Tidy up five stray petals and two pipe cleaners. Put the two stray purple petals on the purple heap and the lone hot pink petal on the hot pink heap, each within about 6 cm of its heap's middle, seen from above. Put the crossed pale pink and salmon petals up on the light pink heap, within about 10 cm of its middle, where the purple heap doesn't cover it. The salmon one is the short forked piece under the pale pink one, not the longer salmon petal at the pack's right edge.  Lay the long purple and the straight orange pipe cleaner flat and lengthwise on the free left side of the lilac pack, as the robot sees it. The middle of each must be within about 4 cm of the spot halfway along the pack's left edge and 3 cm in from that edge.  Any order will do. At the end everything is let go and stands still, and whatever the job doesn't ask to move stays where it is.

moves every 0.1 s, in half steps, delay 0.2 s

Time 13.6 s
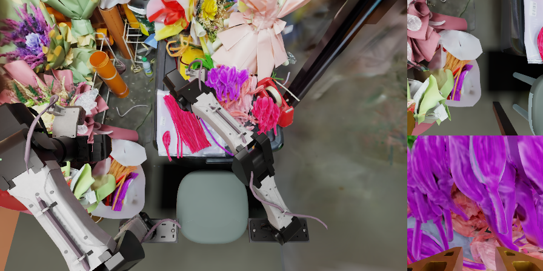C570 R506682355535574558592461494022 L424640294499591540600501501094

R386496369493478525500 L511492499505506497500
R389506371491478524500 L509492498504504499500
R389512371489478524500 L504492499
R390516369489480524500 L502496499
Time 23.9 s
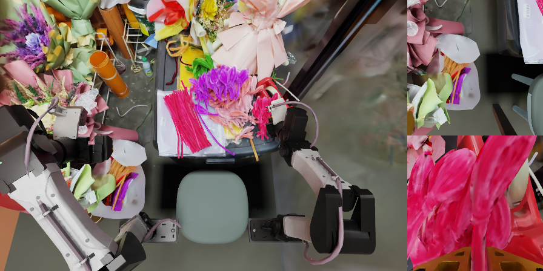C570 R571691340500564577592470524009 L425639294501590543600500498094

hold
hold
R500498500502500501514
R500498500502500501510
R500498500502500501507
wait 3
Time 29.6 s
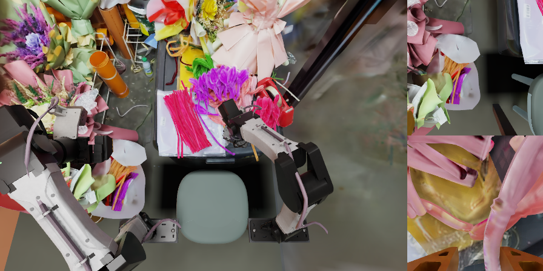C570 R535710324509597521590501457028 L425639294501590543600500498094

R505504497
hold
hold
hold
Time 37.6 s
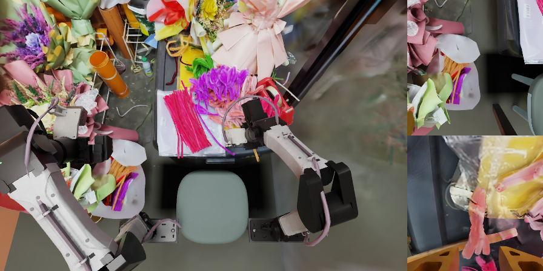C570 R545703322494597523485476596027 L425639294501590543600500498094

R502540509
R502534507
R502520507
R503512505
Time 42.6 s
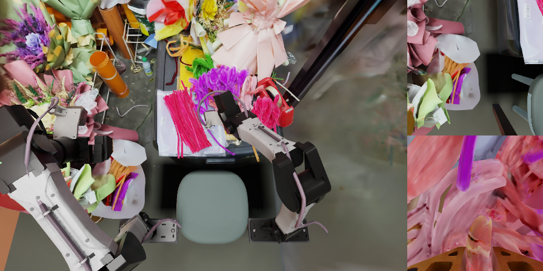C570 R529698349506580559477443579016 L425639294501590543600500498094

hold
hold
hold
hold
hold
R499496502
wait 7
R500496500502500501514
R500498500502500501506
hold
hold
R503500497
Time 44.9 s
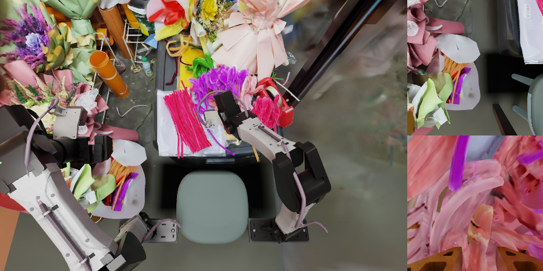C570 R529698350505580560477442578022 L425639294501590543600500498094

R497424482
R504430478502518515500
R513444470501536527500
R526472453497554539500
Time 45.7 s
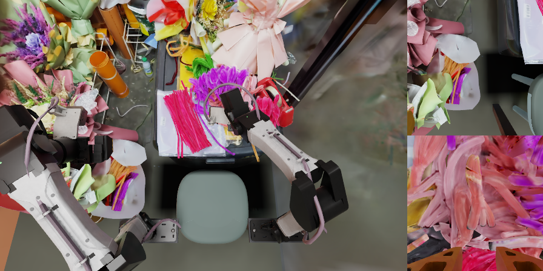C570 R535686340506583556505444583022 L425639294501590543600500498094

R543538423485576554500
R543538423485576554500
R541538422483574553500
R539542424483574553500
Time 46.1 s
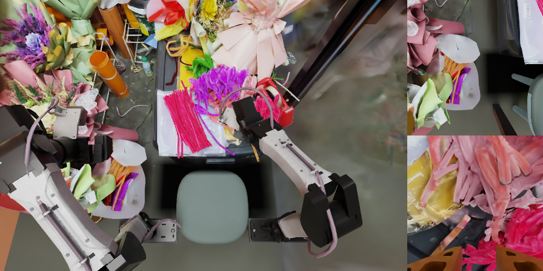C570 R543689330505587549547454576022 L425639294501590543600500498094

R537546423483574553500
R534550424483572553500
R531550428483572553500
R519550447485558546500
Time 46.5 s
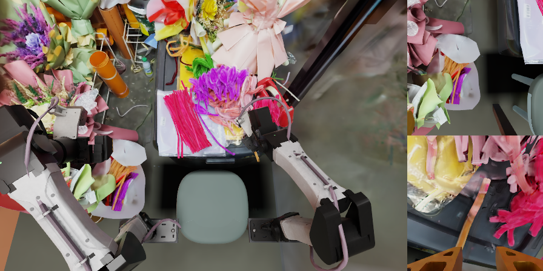C570 R551694319500591542580474554022 L425639294501590543600500498094

R507552462487546538500
R497540474488528526500
R495530476489516516500
R493522481491508508500
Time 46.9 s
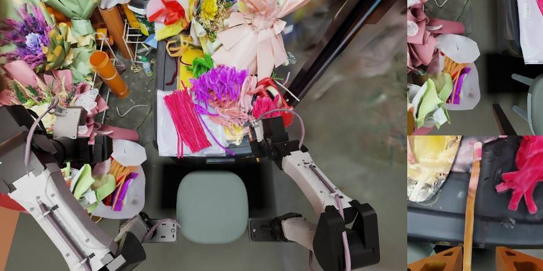C570 R555700314493591540596494529022 L425639294501590543600500498094

R495520482492506506500
R497520480493504504500
R497520480493502504500
R498516485493502502500
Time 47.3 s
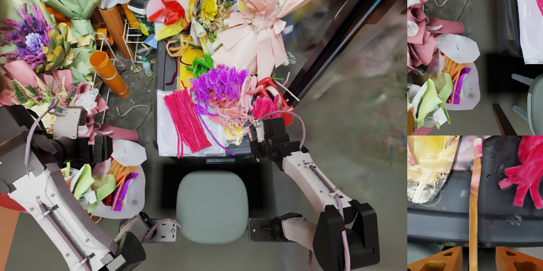C570 R554701313491592539597498525022 L425639294501590543600500498094

R498510493
R499506496
R501506496
R501506498
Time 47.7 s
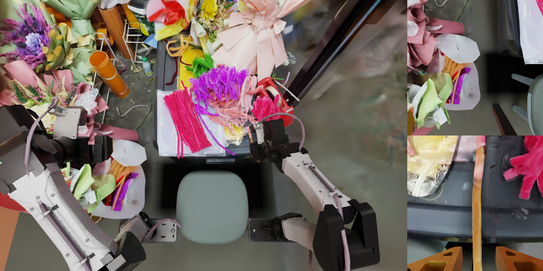C570 R554702311491592538597500524022 L425639294501590543600500498094

R501504498
R501504498
hold
hold
hold
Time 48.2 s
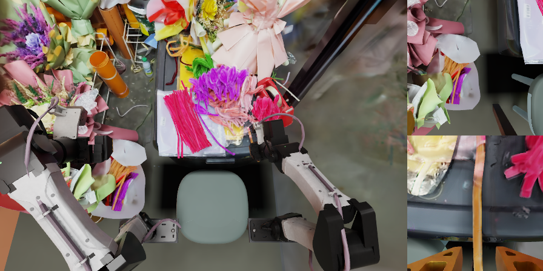C570 R554703311491592537597501523022 L425639294501590543600500498094

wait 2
R499514504500500500505
R496530507500502500505
R495542511
R495544511
R497538512
R497530510
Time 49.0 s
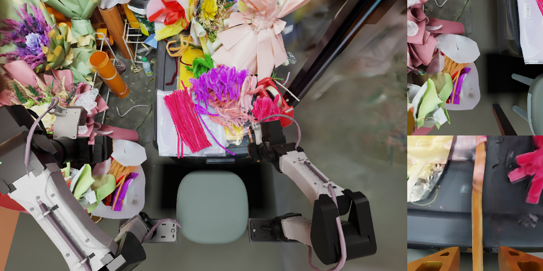C570 R554708313491592537597501523026 L425639294501590543600500498094

R498518508
R498510506
R499508502
R500508500
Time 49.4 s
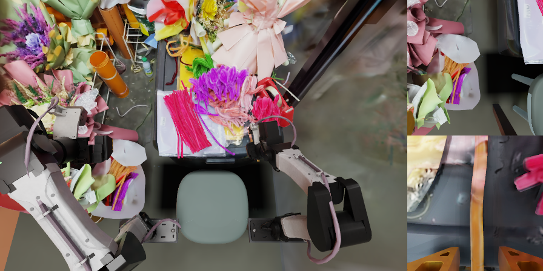C570 R554712314490592537597501522026 L425639294501590543600500498094

R498508499
R498508499
R499508498
R499508498
R499508498
R499508498
R499508498499500498494
R499508498499500498494
R499508498
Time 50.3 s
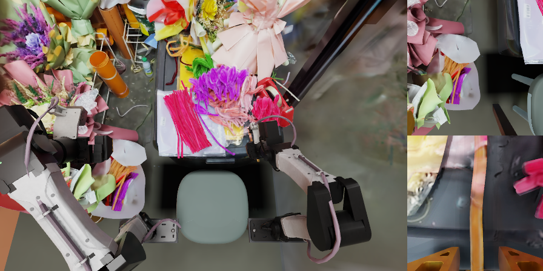C570 R554712315491592538598501522025 L425639294501590543600500498094

R497508495
R497508495
R497508495
R497508495498500499492
R497508495498500499492
R498508493496500499495
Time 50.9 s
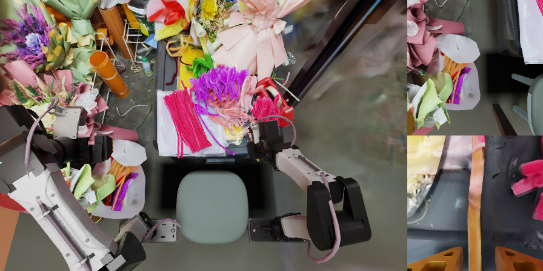C570 R554712315491592538598500522020 L425639294501590543600500498094

R498508493
R498508493
R498508493
R498508493496498499487
R498508493496498499487
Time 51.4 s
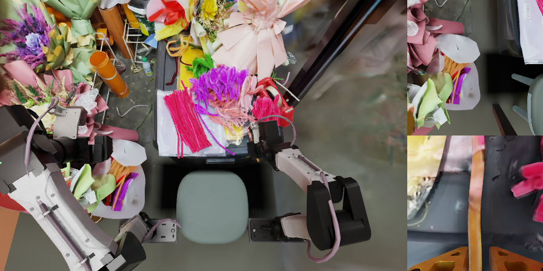C570 R554712316491592539598500522013 L425639294501590543600500498094

R498502493496498499493
R498502491496498499493
R498502493496498499493
R500502494
R500502494
R500502494
R498502493
R498502493
R500502494
R500502494
R498502493
R500488494
R500474494
R501458482
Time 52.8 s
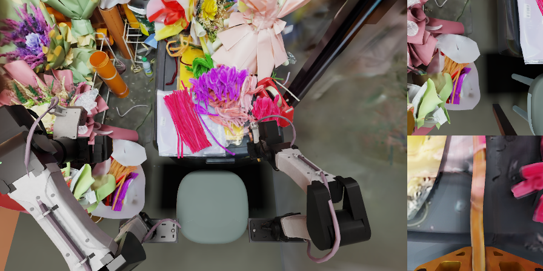C570 R554712316491592539598500522008 L425639294501590543600500498094

R504444472
R503430474508500502493
R504422480514500502493
R485422494513500504493
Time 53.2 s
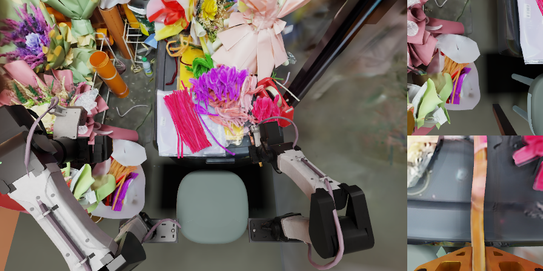C570 R555709309493595532598500522007 L425639294501590543600500498094

R466424509513500504493
R428424533513502506493
R400412559519506507493
R376418570519510507493
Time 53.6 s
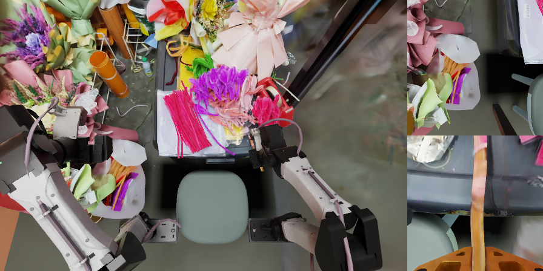C570 R551702304491595530597501524007 L425639294501590543600500498094

R368436568515514506493
R362446569513516506493
R362448569513518506493
R359452570514518508493
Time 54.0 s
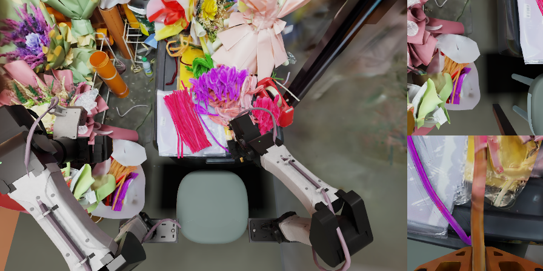C570 R530695312488594533596503526007 L425639294501590543600500498094

R359454572514518508493
R357462571514516508493
R357466571514516510493
R355474571514514510493
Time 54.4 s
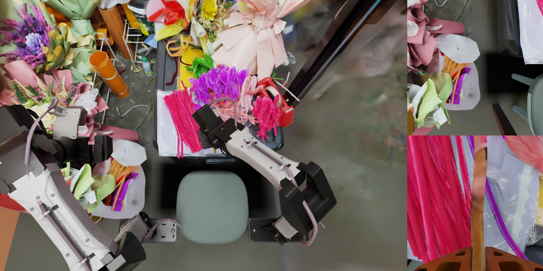C570 R506693320489593535597503523007 L425639294501590543600500498094

R355478569514514510493
R365490565514512510493
R377500560514512510493
R409514549512510508493
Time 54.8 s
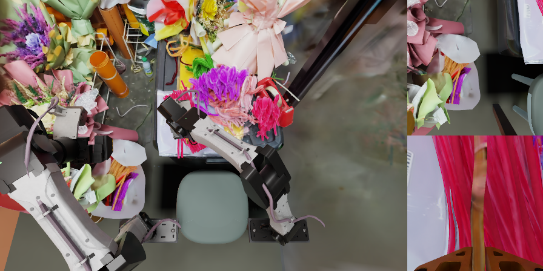C570 R481695329488592536598505520007 L425639294501590543600500498094

R435522540512510508493
R467522528511508505493
R480516526511506505493
R488496521511504505493
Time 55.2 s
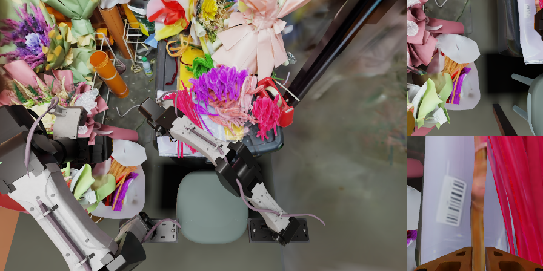C570 R467704334487592538598507517007 L425639294501590543600500498094

R496490513508504502493
R501490511506502500493
R502492509506502500493
R502492509506502500493
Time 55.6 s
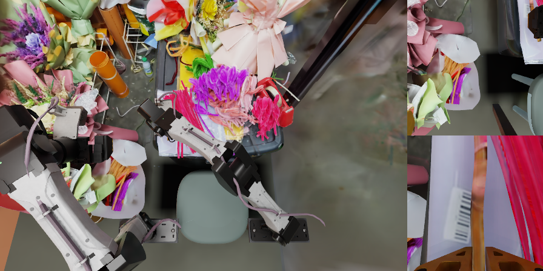C570 R465705336485590540598509516007 L425639294501590543600500498094

R502490509507502498493
R502488509
R500488506
R497488503
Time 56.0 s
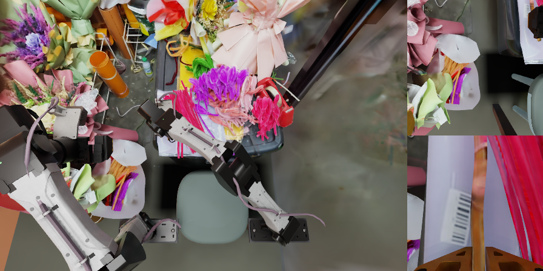C570 R465706336486590541599508515007 L425639294501590543600500498094

R495490503
R495490503
R495490503
R495490503
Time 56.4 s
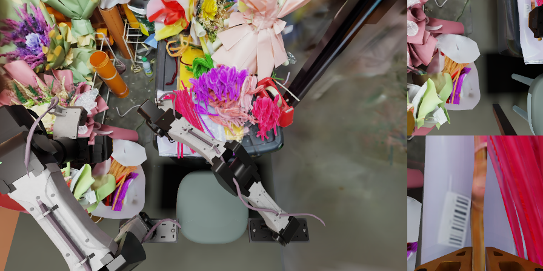C570 R465706336487590542599507515007 L425639294501590543600500498094

R497490503
R497490503
R497490503
R497490503
R498492501
R498494501
R500496500
R500496500
hold
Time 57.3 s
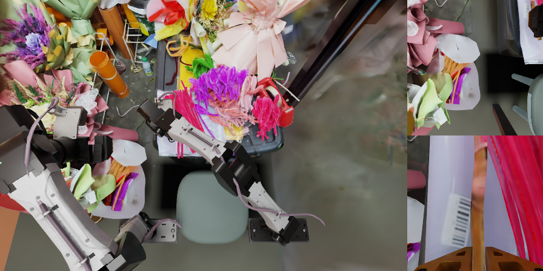C570 R465705337487589543599507515007 L425639294501590543600500498094

hold
R501498498498500501514
R501498498499500502508
R500498500499500502505
hold
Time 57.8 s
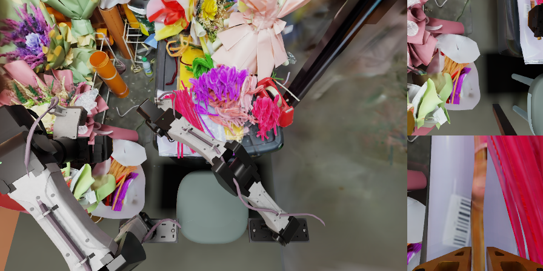C570 R465705337487589543599508515013 L425639294501590543600500498094

hold
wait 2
R504486493
R506472487
R508442486
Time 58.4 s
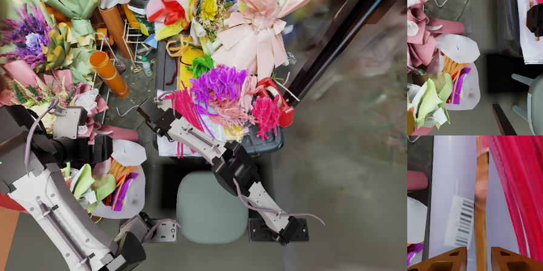C570 R464705337486589543599508515015 L425639294501590543600500498094

R508416486500498500500
R519412485501490502500
R527412487504482507500
R571432468502468507510
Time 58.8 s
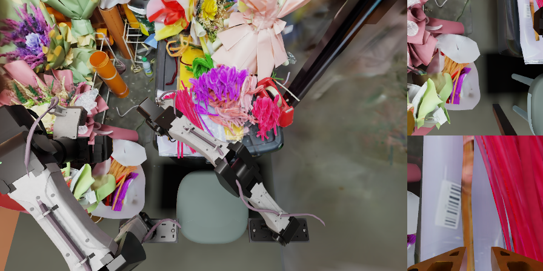C570 R468700334489591540599505515015 L425639294501590543600500498094

R608460458499460502510
R642490449493452494505
R646506448493448494500
R641518443493442496500
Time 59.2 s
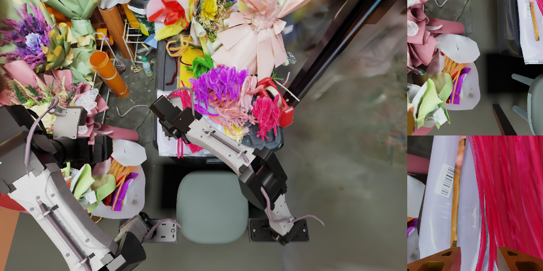C570 R479689328479589540595510528024 L425639294501590543600500498094

R639522438493438496500
R634526439494436498500
R628530439496436499500
R607532445496440501500
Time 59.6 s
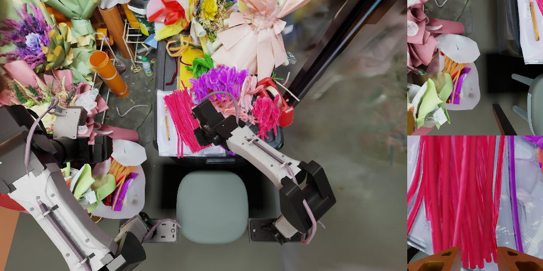C570 R505691319473591531587509549024 L425639294501590543600500498094

R589534451498444501500
R552536465497454503500
R529538473497464503500
R506528485499474504500
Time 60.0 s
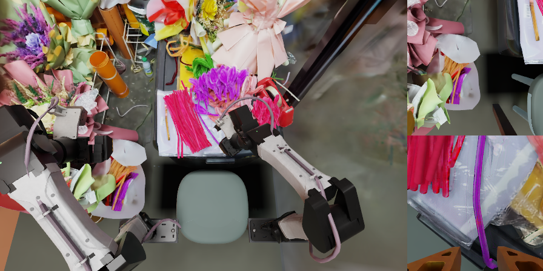C570 R525695312468592522574510567024 L425639294501590543600500498094

R501518488497484503500
R500512492498490501500
R502512494496494501500
R502512494
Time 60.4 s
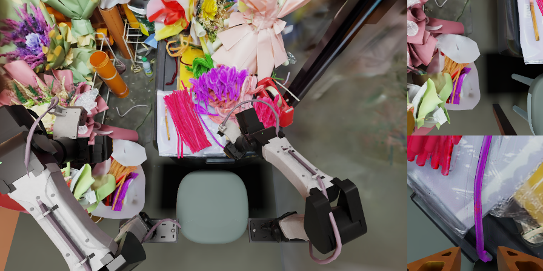C570 R527697310465592519565510575024 L425639294501590543600500498094

R502512494
R502512494
R502512494
R502512494
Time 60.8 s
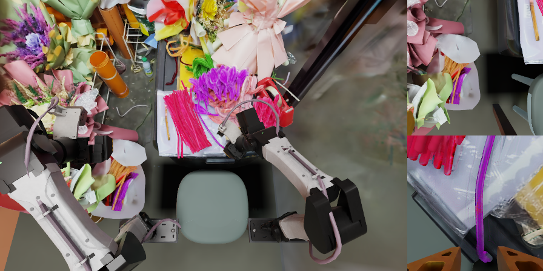C570 R527697310464592518564510576024 L425639294501590543600500498094

R501510496
R501508496
R502504499
hold
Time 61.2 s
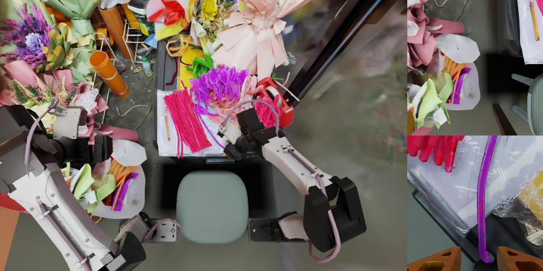C570 R527699310464592517563511577024 L425639294501590543600500498094

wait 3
R497514503
R491528508500496500500
R487540511
R483544508
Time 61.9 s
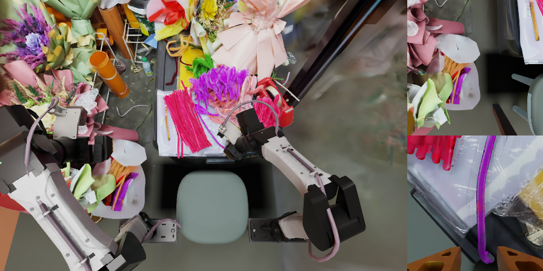C570 R527700310464592516563511576024 L425639294501590543600500498094

R482536505
R482530503
R483518501
R485510500
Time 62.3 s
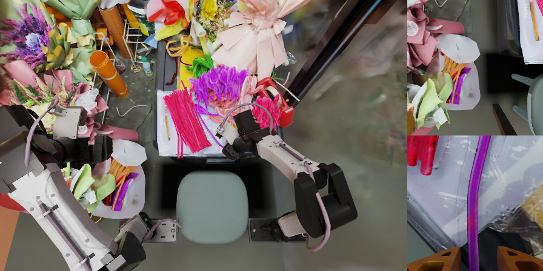C570 R526707312464592516563512577024 L425639294501590543600500498094

R488504499
R489500501
R490500499
R490500499
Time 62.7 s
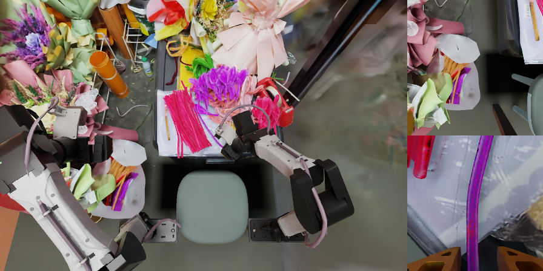C570 R525709312464592515563512577024 L425639294501590543600500498094

R490500499
R492500500
R496500501
hold
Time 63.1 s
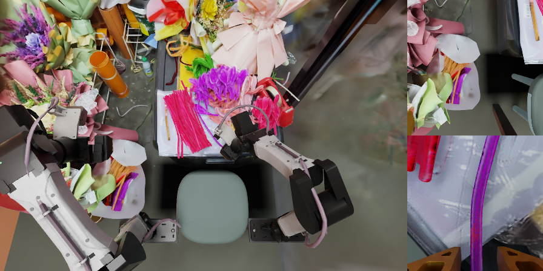C570 R524709312464592515562511578024 L425639294501590543600500498094

hold
hold
R499498502500498500475
R499498502500498500475
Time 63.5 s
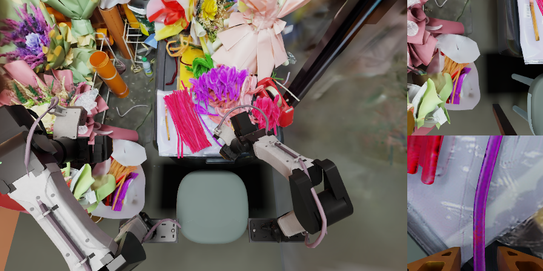C570 R524709312464592515562512577024 L425639294501590543600500498094

R499498502502498501491
R499498502500498500491
R501498502500500500491
R503488497499500498491
R506478493495498495491
R516476480496500493491
R525478470498500493491
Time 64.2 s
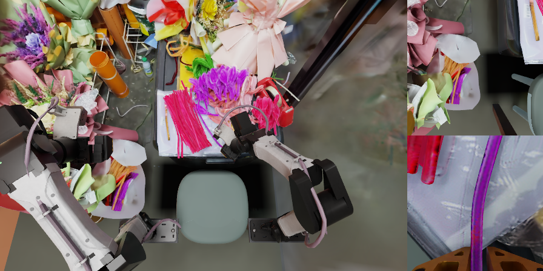C570 R524709311464592514562512577009 L425639294501590543600500498094

R533480457500500492491
R539484451502500492491
R541484451502500494491
R541486451502500494491
